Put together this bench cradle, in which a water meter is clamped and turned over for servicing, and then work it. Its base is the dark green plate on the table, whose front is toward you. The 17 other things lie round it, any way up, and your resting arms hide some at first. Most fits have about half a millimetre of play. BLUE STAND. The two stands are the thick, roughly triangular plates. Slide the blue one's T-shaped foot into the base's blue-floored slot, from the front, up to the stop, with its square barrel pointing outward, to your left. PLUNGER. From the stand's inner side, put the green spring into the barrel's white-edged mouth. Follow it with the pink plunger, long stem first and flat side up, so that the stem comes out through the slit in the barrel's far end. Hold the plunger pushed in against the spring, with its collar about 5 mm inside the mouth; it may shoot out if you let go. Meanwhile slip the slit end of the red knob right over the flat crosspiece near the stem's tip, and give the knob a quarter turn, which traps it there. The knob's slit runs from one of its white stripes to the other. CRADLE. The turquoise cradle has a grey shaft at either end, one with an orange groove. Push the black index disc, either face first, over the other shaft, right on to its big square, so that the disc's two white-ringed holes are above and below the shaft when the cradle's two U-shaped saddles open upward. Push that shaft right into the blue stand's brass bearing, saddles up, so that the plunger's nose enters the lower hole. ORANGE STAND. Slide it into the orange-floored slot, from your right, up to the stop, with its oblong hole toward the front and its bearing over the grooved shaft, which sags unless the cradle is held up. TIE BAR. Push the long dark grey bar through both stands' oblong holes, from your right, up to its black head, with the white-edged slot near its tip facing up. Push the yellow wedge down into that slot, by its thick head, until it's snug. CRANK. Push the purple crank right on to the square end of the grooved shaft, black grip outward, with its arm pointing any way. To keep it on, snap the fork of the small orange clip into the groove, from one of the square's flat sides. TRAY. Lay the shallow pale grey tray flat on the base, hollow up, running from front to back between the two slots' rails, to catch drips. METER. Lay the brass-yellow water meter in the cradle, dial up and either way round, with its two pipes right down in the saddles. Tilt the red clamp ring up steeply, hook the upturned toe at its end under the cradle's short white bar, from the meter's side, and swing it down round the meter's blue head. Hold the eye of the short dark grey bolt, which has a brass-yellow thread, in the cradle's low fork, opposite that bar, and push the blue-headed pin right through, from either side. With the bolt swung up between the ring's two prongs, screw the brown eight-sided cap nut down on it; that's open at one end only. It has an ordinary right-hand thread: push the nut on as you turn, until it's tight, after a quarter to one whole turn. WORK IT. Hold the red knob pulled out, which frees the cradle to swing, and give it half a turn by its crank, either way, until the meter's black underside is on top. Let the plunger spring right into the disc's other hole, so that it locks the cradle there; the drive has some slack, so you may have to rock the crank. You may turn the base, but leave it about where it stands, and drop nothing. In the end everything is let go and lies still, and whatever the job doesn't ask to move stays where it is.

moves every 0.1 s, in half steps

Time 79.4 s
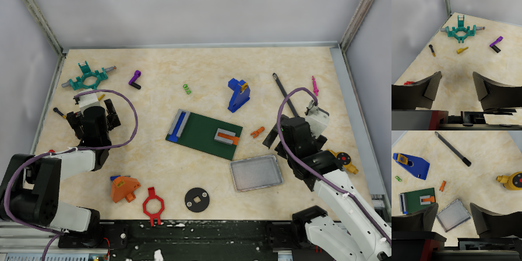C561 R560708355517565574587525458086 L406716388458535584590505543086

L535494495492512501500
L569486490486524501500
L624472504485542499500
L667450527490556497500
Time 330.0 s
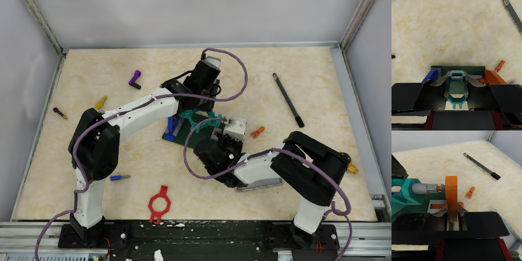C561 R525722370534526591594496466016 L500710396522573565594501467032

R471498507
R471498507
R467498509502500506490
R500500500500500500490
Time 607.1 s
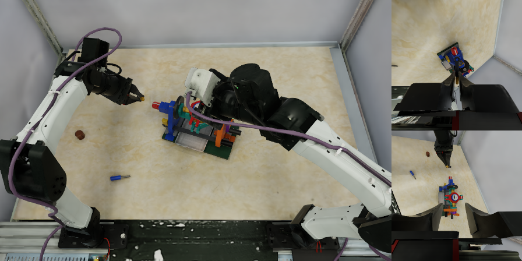C561 R498656358429544555537457582060 L453689386532586540547449572009

R496508501 L663402416460502447491
R496508501 L660412415453502450491
R496508501 L649424421453504456491
R496506501 L642432428455506462491
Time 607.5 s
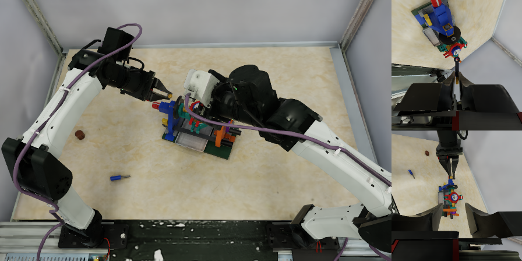C561 R498657359429544555537456582060 L476676376552582525540451578009

L612450440466508473491
L589462453476508482491
L553478466483504489491
L530484478488502492491
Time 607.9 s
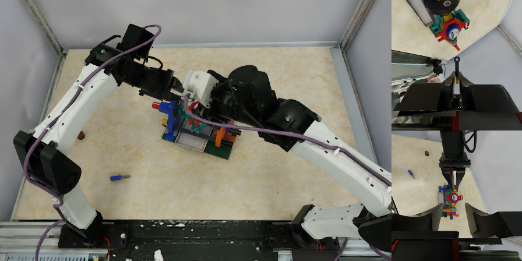C561 R498657359429544556537455582060 L489672371559580515540456580009

L517488483492500495491
L511488485493500494491
L511488485493500494491
L511488485494502496491
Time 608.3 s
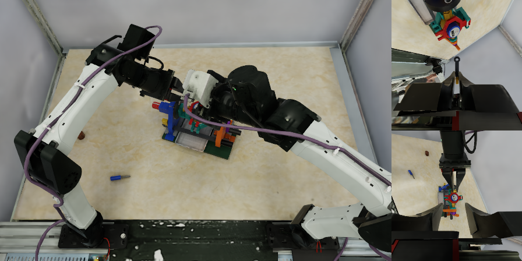C561 R498657359429544556537456582060 L489672371559579514539457581009

L510488487494502496491
L508490488
L506494493
L503502497
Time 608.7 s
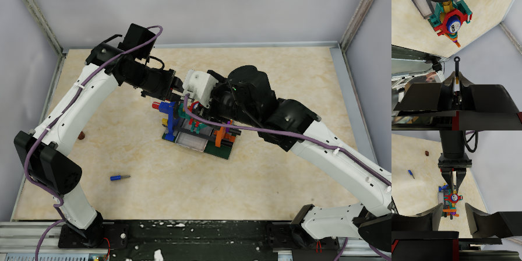C561 R498657359429544556537456582060 L490670369561578512539458582009

hold
hold
hold
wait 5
R488506509499498496472
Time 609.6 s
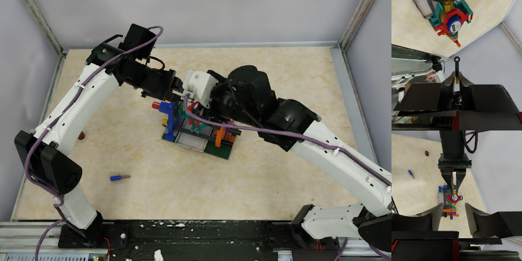C561 R498657359429544556537456582056 L490671369561579512539458582009

R479510517497498493472
R474512521496498491480
R474498521
R481478516505498502500
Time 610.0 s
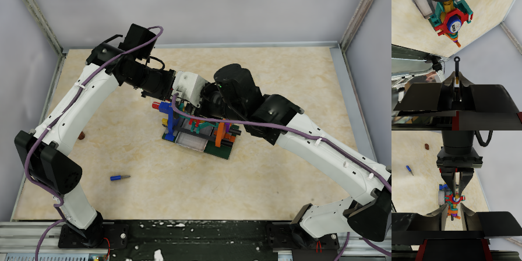C561 R494664362432551553533457584032 L490671369561579512539458582009

R485468512507498506500
R488466509507500508500
R485468512507500508500
R484468513507500508500
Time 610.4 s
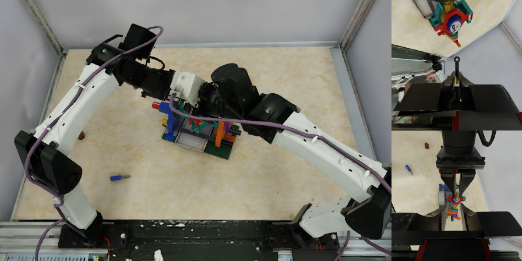C561 R493665363432551553533457584032 L490671369561579512539458582009

R480470514507500508500
R482472514507500508500
R485466510507500508500
R488462509507500508500
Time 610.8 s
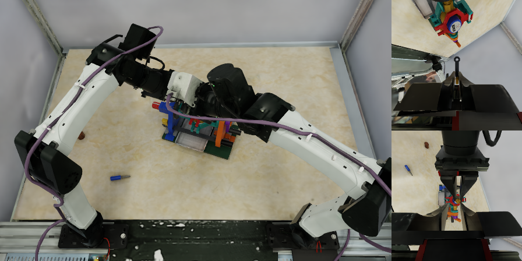C561 R491666364432552552533457584032 L490671369561579512539458582009

R490460508507500508500
R492460507507500508500
R492460507508500510500
R493460505507500508500
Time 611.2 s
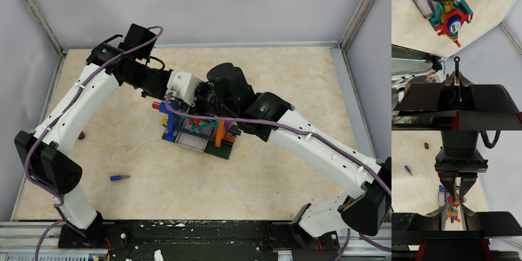C561 R491665364432551553533457584032 L490671369561579512539458582009

R493464505507500508500
R495474504507500506500
R498490501
hold
